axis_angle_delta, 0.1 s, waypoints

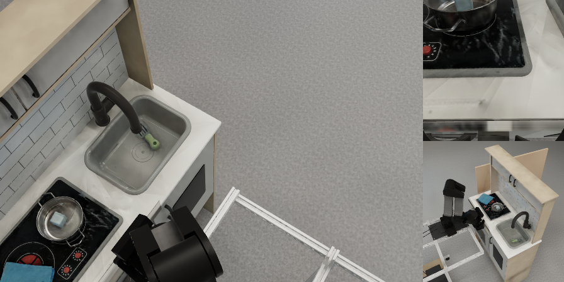R 239 -68 -60, 80 2 -60, 0 -100 -4, 57. Camera -36 49 985, 26 -39 -88, -84 -55 0

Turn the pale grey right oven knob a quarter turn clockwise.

position: 0.3 -0.1 0.2; rotation: 0.61 -0.79 -0.10 0.2; gripper: 1.7
